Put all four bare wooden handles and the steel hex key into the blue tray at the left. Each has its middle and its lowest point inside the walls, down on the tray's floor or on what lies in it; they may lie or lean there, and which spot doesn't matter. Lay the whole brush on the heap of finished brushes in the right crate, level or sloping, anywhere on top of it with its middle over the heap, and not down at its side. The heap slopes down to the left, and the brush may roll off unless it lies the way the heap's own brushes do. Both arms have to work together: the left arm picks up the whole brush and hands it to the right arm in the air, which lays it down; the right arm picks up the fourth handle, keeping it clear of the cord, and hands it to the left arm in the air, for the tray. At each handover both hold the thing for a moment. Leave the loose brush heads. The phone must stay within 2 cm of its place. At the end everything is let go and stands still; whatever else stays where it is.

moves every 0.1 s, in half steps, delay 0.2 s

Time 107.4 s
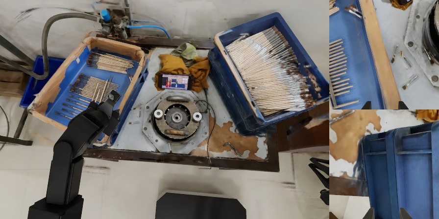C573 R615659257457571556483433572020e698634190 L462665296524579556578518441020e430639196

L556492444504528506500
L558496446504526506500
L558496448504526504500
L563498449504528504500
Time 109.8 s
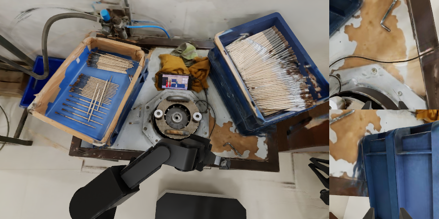C573 R615659257457571556483433572020e698634190 L542678267553583518475536410020e451652227

L554548502498524504500
L553552506498524504500e559542538
L553552508498522504500
L557548510498522500500
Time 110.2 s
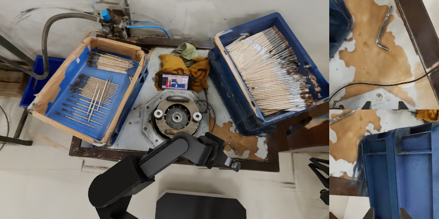C573 R615659257457571556483433572020e698634190 L554689268552585508454536419020e463658236

L553542514500522500500
L553544516500522502500
L555546510498522502500
L555546510498520500500
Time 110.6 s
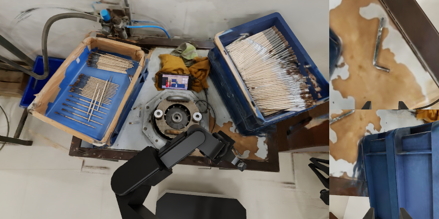C573 R615659257457571556483433572020e698634190 L565699270549587501438535430020e477667242

L551542508498516498500e565540509
L546540505494506494500e546532503
L528534504
L524532504
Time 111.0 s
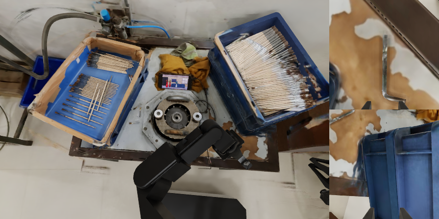C573 R615659257457571556483433572020e698634190 L573707271548588496431535437020e488674244

L524528496
L520518501e504492504
L510512505e493476509
L492516507504500506500
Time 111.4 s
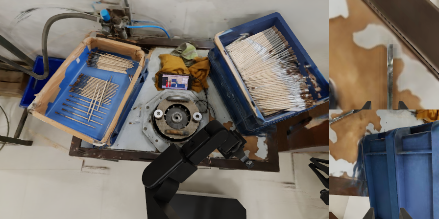C573 R615659257457571556483433572020e698634190 L579713271551586494433535435020e493678244

L489512511
L488512507e482474507
L492512503e483464509
L478514508
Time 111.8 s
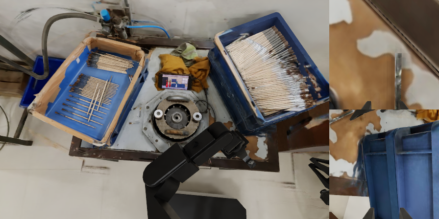C573 R615659257457571556483433572020e698634190 L582717272551586495432536436020e494676245

L483504511
L486504507e486478505
L486500505e486478505
L478496506
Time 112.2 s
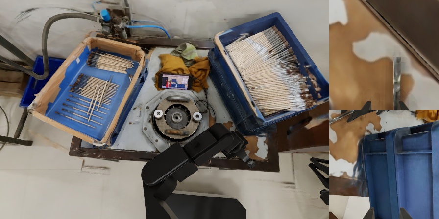C573 R615659257457571556483433572020e698634190 L582719272550587495432535436020e493673246

L482494507
L486494505
L488494505
L486494505
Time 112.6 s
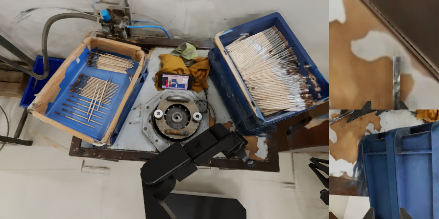C573 R615659257457571556483433572020e698634190 L581719272548587495431535436020e493671246

L486494505
L480494507500500498500
L476496508
L471498512
L474502508e478462506
L480506507e482460507
L476504504
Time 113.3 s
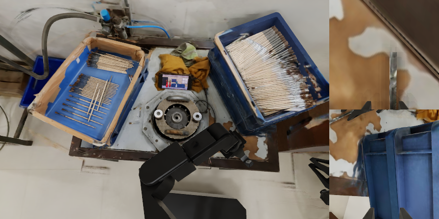C573 R615659257457571556483433572020e698634190 L580720273551586494432536436020e492670246

L484504503
L486508501
L486508503e490484501
L486510503e490482503
